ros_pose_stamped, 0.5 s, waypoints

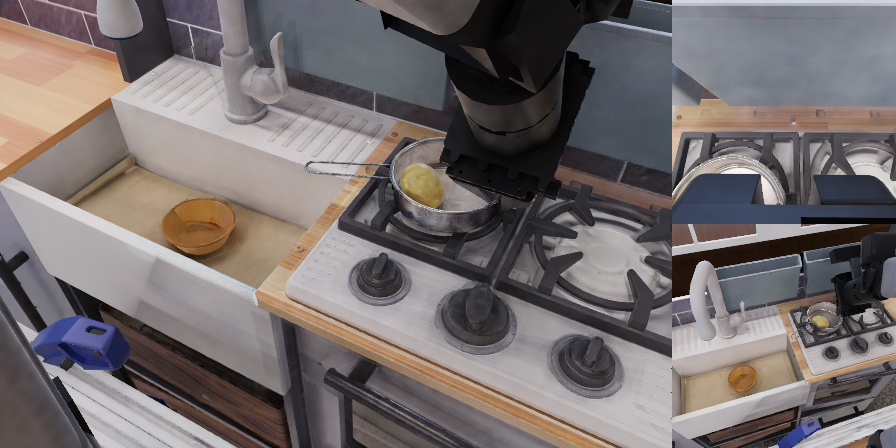R 367 -93 39, 66 1 -75, 0 -100 -1, 6. Camera 11 -155 351, 61 37 -70, 50 -87 -3
pose: {position: {x: 0.3669, y: -0.0933, z: 0.0390}, orientation: {x: -0.936, y: 0.000, z: -0.351, w: 0.004}}
gripper: {position: 0.0057}

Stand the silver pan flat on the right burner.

pose: {position: {x: 0.3669, y: -0.1153, z: 0.0892}, orientation: {x: -0.938, y: 0.001, z: -0.346, w: 0.003}}
gripper: {position: 0.0000}
